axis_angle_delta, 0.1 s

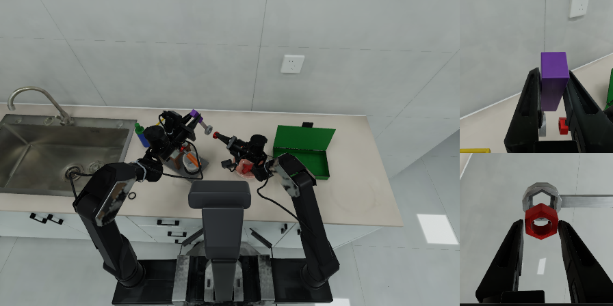R 474 23 185, 55 83 1, -31 20 93, 27. L 449 102 345, 83 -56 5, -56 -83 -1, 18. Camera -95 -14 981, 52 -1 -85, 0 -100 1

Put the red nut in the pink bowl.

right position: -0.4 -1.4 -0.5; rotation: -0.71 0.57 -0.40 6.3; gripper: 0.0
left position: 0.0 0.0 0.0; rotation: -0.36 0.93 -0.08 0.1; gripper: 0.0
